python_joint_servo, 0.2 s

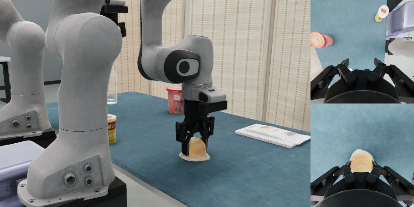R joints -1 7 -2 -165 1 173 41, 339 -273 23, 0 0 -100, -100 0 0, 64. L joints -1 -40 0 -153 0 113 45, 335 248 313, 0 1 -100, -100 2 0, 85. Camera -269 -895 356, 58 79 -22, 81 -59 0
right.servo_j([-0.024, 0.128, -0.038, -2.887, 0.015, 3.019, 0.710])
right.gripper.move(0.064)
left.servo_j([-0.012, -0.700, -0.009, -2.669, 0.009, 1.976, 0.785])
left.gripper.move(0.085)

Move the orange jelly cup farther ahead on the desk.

right.servo_j([-0.023, 0.136, -0.036, -2.886, 0.017, 3.025, 0.712])
right.gripper.move(0.024)
